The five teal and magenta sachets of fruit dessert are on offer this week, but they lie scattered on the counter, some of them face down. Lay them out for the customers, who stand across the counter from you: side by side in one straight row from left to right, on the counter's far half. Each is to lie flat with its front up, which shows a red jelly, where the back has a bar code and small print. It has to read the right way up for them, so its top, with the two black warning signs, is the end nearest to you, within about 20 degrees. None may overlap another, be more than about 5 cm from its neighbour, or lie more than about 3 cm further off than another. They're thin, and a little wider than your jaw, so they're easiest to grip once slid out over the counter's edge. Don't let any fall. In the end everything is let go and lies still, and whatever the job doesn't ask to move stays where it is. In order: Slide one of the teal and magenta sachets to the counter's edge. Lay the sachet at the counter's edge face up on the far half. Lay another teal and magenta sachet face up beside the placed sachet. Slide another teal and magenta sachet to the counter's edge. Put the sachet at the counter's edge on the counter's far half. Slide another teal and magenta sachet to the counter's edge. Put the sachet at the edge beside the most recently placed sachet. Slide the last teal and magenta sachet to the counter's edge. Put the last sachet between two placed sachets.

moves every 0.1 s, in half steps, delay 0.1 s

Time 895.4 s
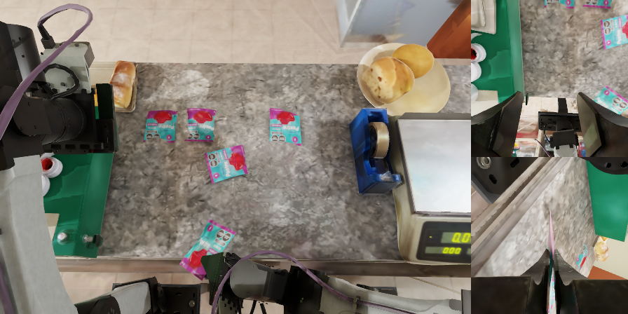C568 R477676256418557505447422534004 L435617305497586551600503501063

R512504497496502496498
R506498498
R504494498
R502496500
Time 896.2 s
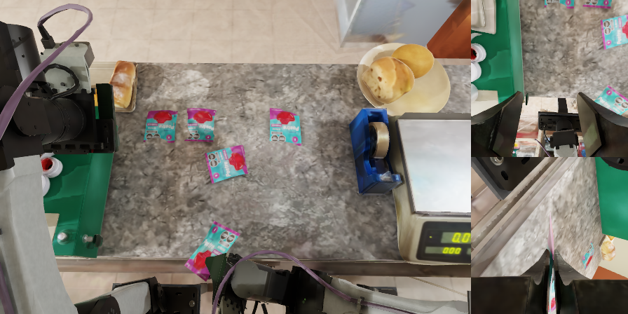C568 R479676256419559505446424536004 L435617305497586551600503501063

R530510534493526484498
R559522565486552467498
R572504608482580465498
R575482636484598469498
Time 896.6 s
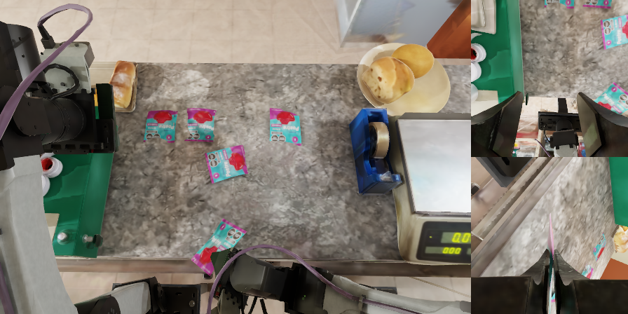C568 R483677263427567514447431550004 L435617305497586551600503501063

R576476650487606473498
R580484650489608475498
R590498647489606475498
R598502643491606477498
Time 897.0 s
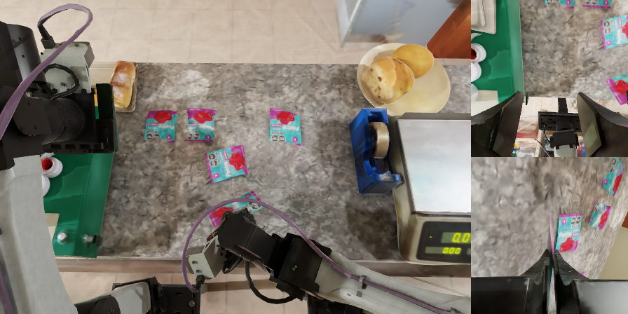C568 R491669287446573543477438575004 L435617305497586551600503501063

R605502640495606480498
R607504636497604480498
R613510630499604480498
R620514625501602480498
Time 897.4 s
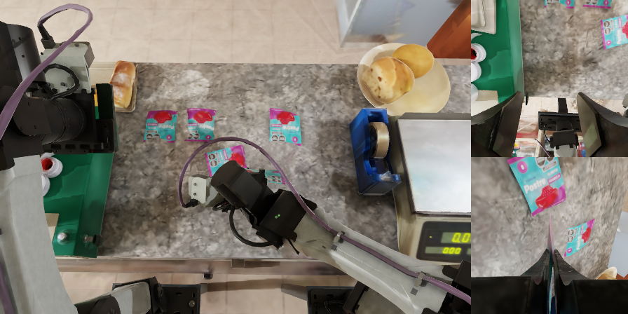C568 R504668311478576561515441579004 L435617305497586551600503501063

R628520617505602478498
R632524609507600476498
R637528601509598472498
R641530596510596470498
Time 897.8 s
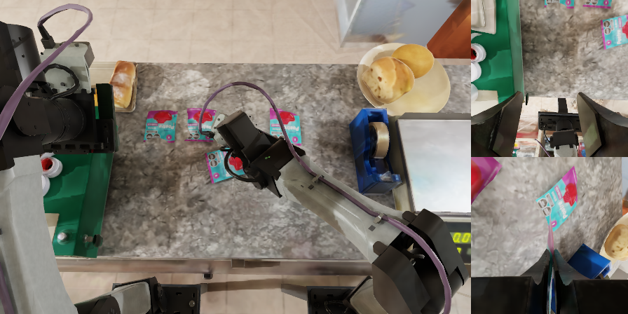C568 R520670331514575565549438561004 L435617305497586551600503501063

R644534588512594469498
R646538580512590467498
R639544566512580467498
R629544555510572466498
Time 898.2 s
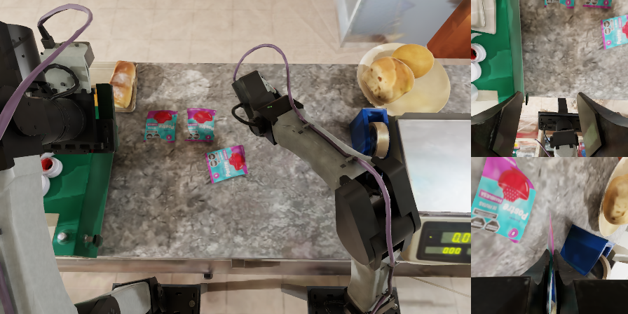C568 R539675350546568557566431529004 L435617305497586551600503501063

R610542542506560468498
R594540535506550470498
R573538524503538474498
R557536517501528478498
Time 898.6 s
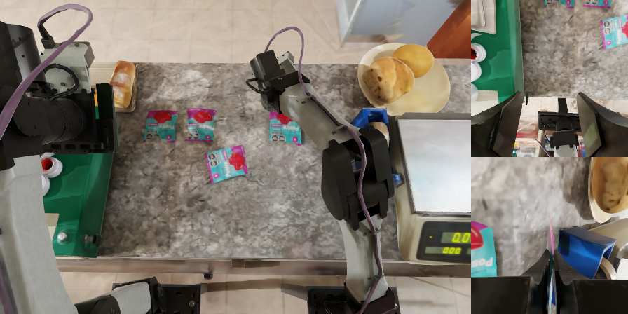C568 R552680360564562547568427505004 L435617305497586551600503501063

R538538506499516480498
R524544497495510482498
R521546485491506479498
R523550477487506477498
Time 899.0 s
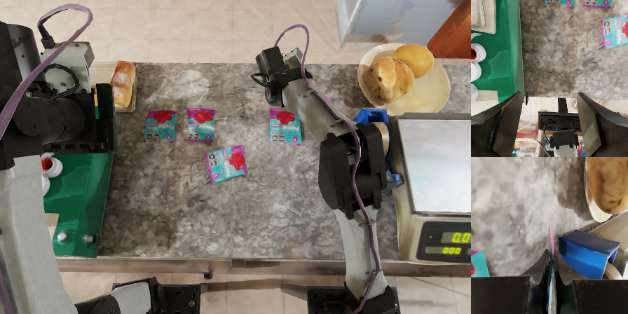C568 R554683362567560544567426500004 L435617305497586551600503501063

R523542477487506479498
R521538479489506479498
R521536481489504479498
R521534481489504479498
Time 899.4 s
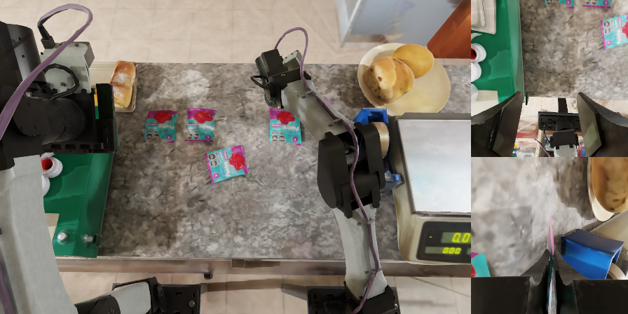C568 R555684362567560544567425499004 L435617305497586551600503501063

R521534481487504479498
R519534481489504481498
R517530483489504483498
R513514487493502488498
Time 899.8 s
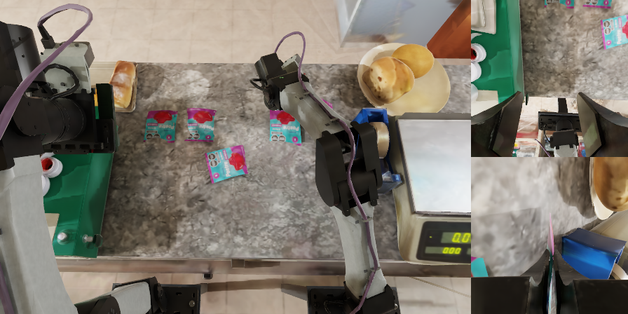C568 R556688360571558541563422501004 L435617305497586551600503501063

R506500494498502492498
R502496496
R500498496
hold
